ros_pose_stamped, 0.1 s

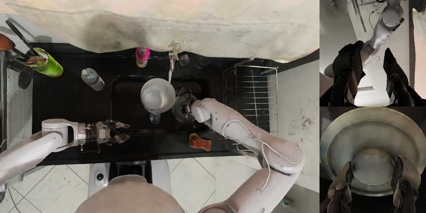R 389 -296 94, 15 7 -99, 42 -91 0, 60. L 272 16 339, 2 -97 -25, 98 -3 20, 28. Camera 306 -8 1079, 8 -14 -99, -1 -99 14
right_pose: {position: {x: 0.3890, y: -0.2961, z: 0.0945}, orientation: {x: -0.974, y: -0.214, z: -0.080, w: 0.018}}
right_gripper: {position: 0.0600}
left_pose: {position: {x: 0.2722, y: 0.0158, z: 0.3385}, orientation: {x: 0.607, y: 0.507, z: -0.380, w: 0.480}}
left_gripper: {position: 0.0277}

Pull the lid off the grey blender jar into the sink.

right_pose: {position: {x: 0.3851, y: -0.2970, z: 0.0704}, orientation: {x: -0.974, y: -0.214, z: -0.077, w: 0.018}}
right_gripper: {position: 0.0192}
left_pose: {position: {x: 0.2732, y: 0.0148, z: 0.3413}, orientation: {x: 0.605, y: 0.506, z: -0.381, w: 0.483}}
left_gripper: {position: 0.0293}
